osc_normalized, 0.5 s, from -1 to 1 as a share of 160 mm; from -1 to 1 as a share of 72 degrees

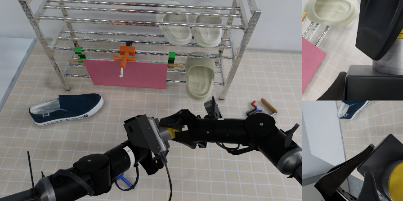R 306 -14 222, 21 85 -48, -11 -47 -88, 59. L 293 20 200, 68 -49 -55, -73 -47 -49, 91. Camera 10 11 764, 58 5 -81, 8 -100 0

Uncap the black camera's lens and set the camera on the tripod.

[0.023, -0.073, 0.033, -0.001, 0.007, 0.008, -0.16, -0.005, -0.008, -0.003, 0.000, 0.000, -0.005, 0.00]
